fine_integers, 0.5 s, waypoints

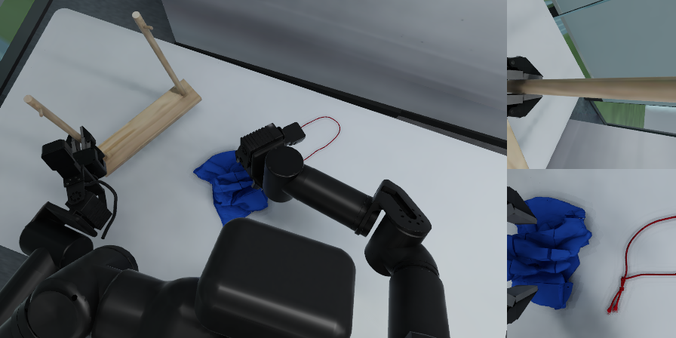R 337 121 95, -14 12 -98, -65 -76 0, 74. L 254 505 264, 71 60 -37, 65 -76 0, 15. Camera 105 26 1122, 23 8 -97, 32 -95 0
33746,12071,9463,-28732,10633,2665,7446,25429,50504,26366,-21787,-8039,-14810,1541

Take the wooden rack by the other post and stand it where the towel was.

34449,11446,16385,-29036,9892,1595,9486,30092,46321,28457,-23514,-5340,-15974,0
